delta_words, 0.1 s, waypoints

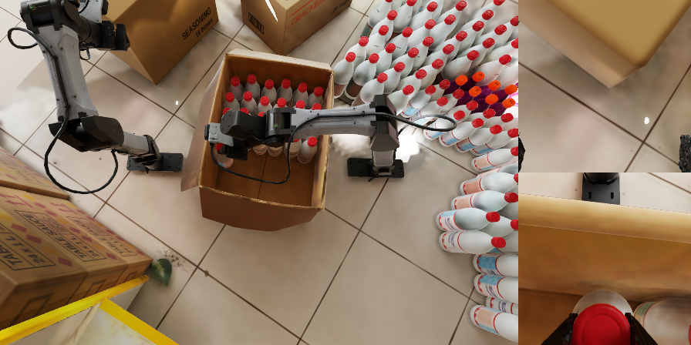R -117 799 273, -65 76 4, 4 -1 100, 28. L -428 675 548, 0 89 45, 100 1 -1, 94. Camera 979, 0 97 24, 100 0 0

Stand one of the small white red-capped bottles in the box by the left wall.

R left 14 down 13 away 8 cw 1 tipleft 3 close 2 L right 0
